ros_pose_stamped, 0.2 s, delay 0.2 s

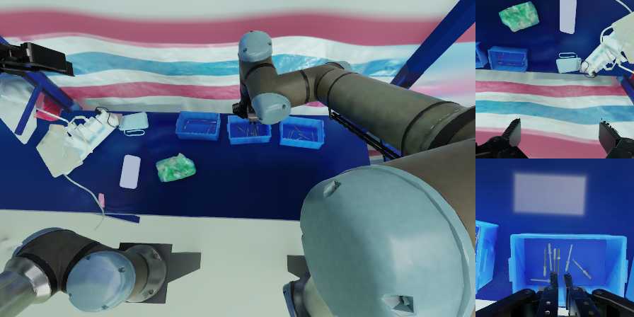R 483 -24 71, 0 0 -100, -9 100 0, 9. L 369 364 433, 49 0 -87, -2 100 -2, 88. Camera 74 -5 768, 36 4 -93, 3 -100 -3
right_pose: {position: {x: 0.4830, y: -0.0238, z: 0.0706}, orientation: {x: 0.044, y: -0.999, z: 0.001, w: 0.000}}
right_gripper: {position: 0.0089}
left_pose: {position: {x: 0.3691, y: 0.3641, z: 0.4332}, orientation: {x: -0.012, y: 0.967, z: -0.005, w: 0.253}}
left_gripper: {position: 0.0876}

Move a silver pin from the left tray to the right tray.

right_pose: {position: {x: 0.4858, y: -0.0119, z: 0.0762}, orientation: {x: 0.040, y: -0.999, z: 0.001, w: -0.001}}
right_gripper: {position: 0.0091}
